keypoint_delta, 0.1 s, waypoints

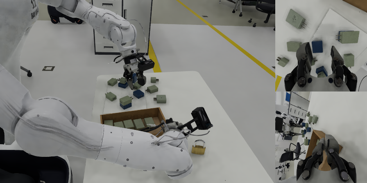R 133 540 589, 18 39 90, 44 79 -43, 0. L -3 538 856, 25 90 -35, -81 -1 -59, 55. Camera 612, 0 55 83, 100 0 0

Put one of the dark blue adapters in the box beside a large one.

R496506499498504499497504498 L506498519498501497504500503
